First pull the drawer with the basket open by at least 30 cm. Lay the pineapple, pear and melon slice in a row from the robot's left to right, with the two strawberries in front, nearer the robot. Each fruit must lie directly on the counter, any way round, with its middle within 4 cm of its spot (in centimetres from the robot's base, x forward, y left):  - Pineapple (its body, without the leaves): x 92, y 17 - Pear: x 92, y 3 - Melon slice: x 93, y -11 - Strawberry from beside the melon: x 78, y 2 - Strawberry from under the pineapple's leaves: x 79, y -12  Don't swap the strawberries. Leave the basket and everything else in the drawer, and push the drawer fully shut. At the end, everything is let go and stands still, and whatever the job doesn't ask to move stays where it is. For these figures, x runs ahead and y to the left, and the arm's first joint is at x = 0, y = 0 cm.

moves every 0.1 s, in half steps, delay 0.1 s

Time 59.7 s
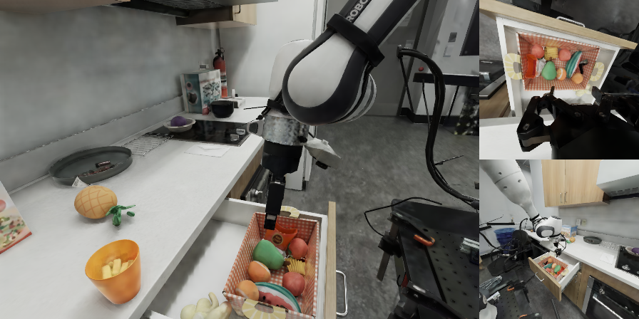C526 R515585347484597480484477404088e606444328

R512528481486492498500
R505540483486492498500
R501552483486492498500
R499562482484492496500
R488554486486494498500
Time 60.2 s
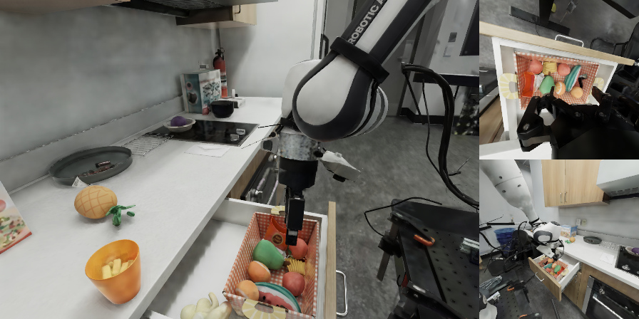C526 R525594343491596474485473405088e604445330

R481550490487494499500
R473544491488494502500e449530522
R468538493490496504500e452528521
R465534496491496505500
R461530499493496506500
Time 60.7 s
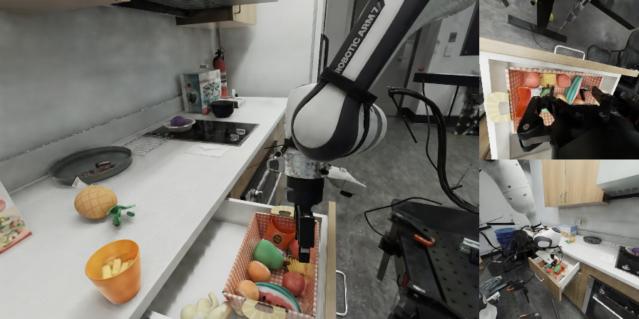C526 R530602341496595469485469406088e599448333

R458526502495496507500
R455524503495496507500
R454522502495498507500
R453522504495498507500
R451522503495498507500
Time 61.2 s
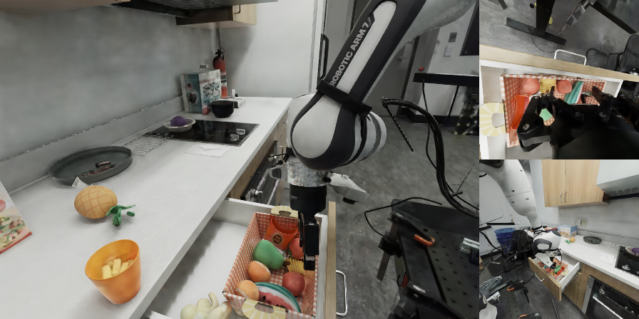C526 R533606339498595468485468407088e596449334

R450518505497498507500
R447512506496498509500
R445508507496498509500
R445506507496498509500
R445506507496498509500
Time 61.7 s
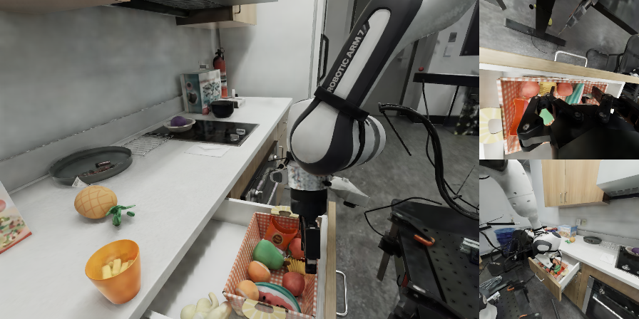C526 R533607339499594467485467407088e594451335

R445506507496498509500
R449504507497498507500
R458502506498498506500
R471500503
R485496500
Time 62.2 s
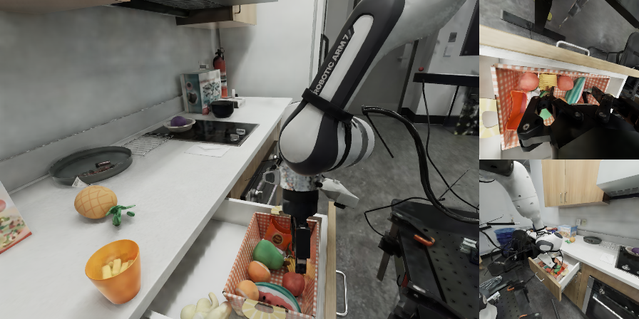C526 R527609340496594466487466407088e592452336

R496494498
R502494496
R504494495
R506494496
R506494496
R506494496
R505494498
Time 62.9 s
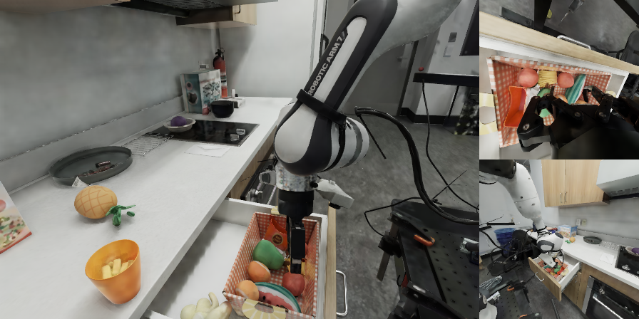C526 R526609340496594466488465407088e591453336

R505494498
R504494500
R504494500
R504494500
R504496500
R504498500
hold
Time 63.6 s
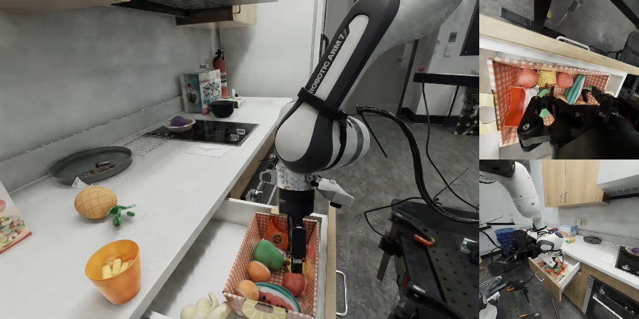C526 R526608340496594465488465407088e591453336

hold
hold
hold
hold
R494522498500502500474
R490542493500502500474
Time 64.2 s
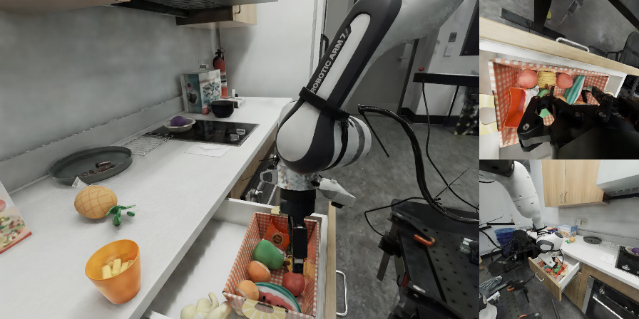C526 R526608340496594465488465407086e591453336

R487560495502500501476
R487572499502500501487
R485568505
R483564508
R480556511
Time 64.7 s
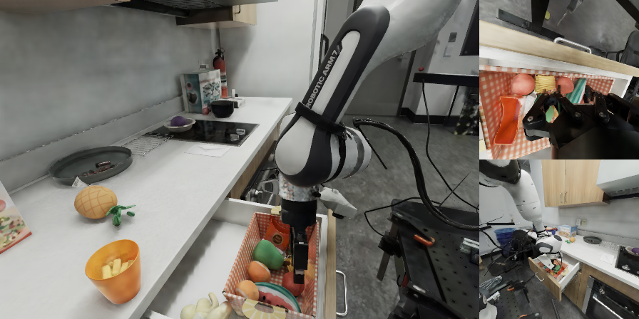C526 R527615338497593465486465408063e588456338

R480550511
R480546511
R480544511
R488538508
R495532507
